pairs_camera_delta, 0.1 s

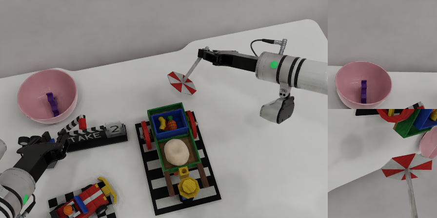R 91 -126 759, -79 -27 55, -61 19 -77, 8. L -217 57 665, 13 -45 88, 97 -12 -20, 31. Camera 804, 0 -46 -89

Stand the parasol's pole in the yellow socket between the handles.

R: position x=-10 y=+6 z=-12 rotation rx=-5.8 ry=-5.8 rz=+4.6 grip=-8 | L: position x=+21 y=-1 z=-8 rotation rx=+5.6 ry=+3.6 rz=-1.4 grip=-1
